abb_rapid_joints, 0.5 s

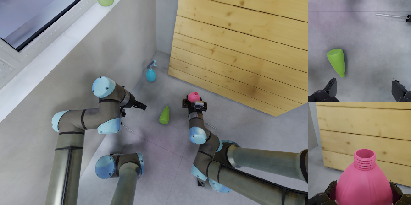R joints -23 -70 -155 -12 31 -126, 447 -176 227, 90 -8 -44, -9 -100 0, 81. L joints -80 -57 -121 -83 76 29, 334 165 302, 20 -20 -96, 34 93 -12, 87. Camera 59 15 965, 41 7 -91, 9 -99 -4
T_ROB_R: MoveAbsJ [-22.7,-70.4,-155.1,-12.3,31.5,-126.0], vmax, fine, tool0;
T_ROB_R: g_MoveTo 81.1;
T_ROB_L: MoveAbsJ [-79.8,-57.2,-120.6,-82.8,75.9,28.8], vmax, fine, tool0;
T_ROB_L: g_MoveTo 86.9;

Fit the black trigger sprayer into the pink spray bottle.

T_ROB_R: g_MoveTo 41.8;
T_ROB_L: MoveAbsJ [-67.7,-61.2,-136.9,-64.6,85.3,-2.3], vmax, fine, tool0;
T_ROB_L: g_MoveTo 87.2;
